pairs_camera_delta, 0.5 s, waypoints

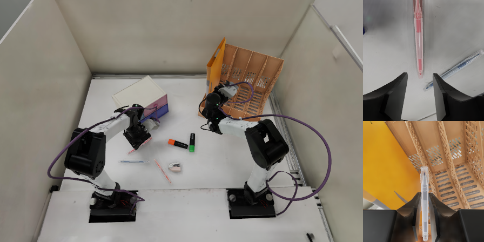R 199 -156 971, 51 -73 45, 80 59 5, 10. L -234 117 1000, 7 47 88, 62 67 -41, 41. Camera 969, 1 -52 -85

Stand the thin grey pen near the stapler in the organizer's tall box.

R: position x=-6 y=+11 z=+21 rotation rx=+2.4 ry=-1.5 rz=+0.8 grip=-1 | L: position x=+0 y=+0 z=+0 grip=+1
